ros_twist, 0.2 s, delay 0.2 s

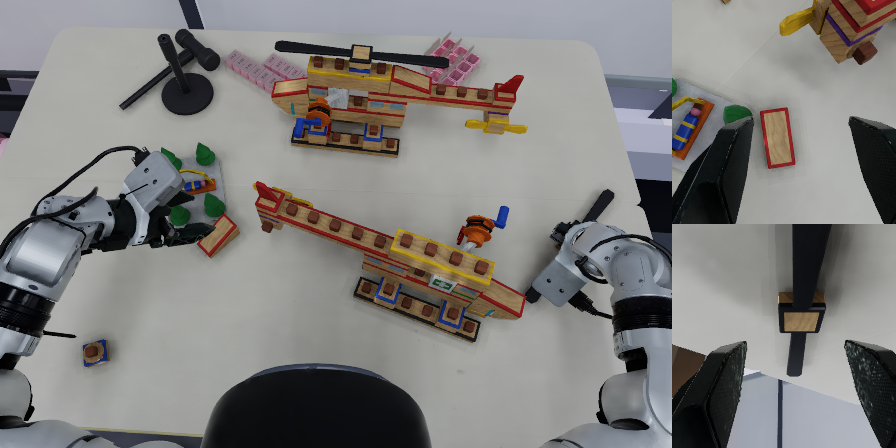R 328 -369 53, 35 -34 -87, 67 75 -2, 55. L 335 187 135, 42 -58 -70, -79 -61 2, 54. Camera 63 -5 700, 42 1 -91, 1 -100 0

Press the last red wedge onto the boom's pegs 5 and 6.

right_twist: {linear: {x: 0.000, y: 0.000, z: 0.000}, angular: {x: 0.00, y: 0.00, z: 0.00}}
right_gripper: {position: 0.056}
left_twist: {linear: {x: 0.005, y: 0.006, z: -0.065}, angular: {x: 0.03, y: 0.02, z: 0.11}}
left_gripper: {position: 0.055}
